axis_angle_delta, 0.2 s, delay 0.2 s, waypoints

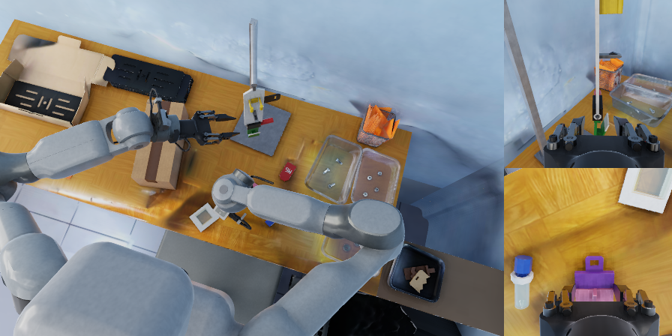R 386 -76 24, 24 -8 -97, 33 94 0, 58. L 514 11 227, 49 -75 -44, -84 -54 -2, 45. Camera 123 -169 1282, 26 9 -96, 31 -95 0

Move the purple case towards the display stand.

right position: 0.3 -0.1 -1.0; rotation: -0.70 -0.57 0.44 0.4; gripper: 1.6
left position: 0.0 0.0 0.0; rotation: -0.85 -0.41 0.33 0.1; gripper: 4.6
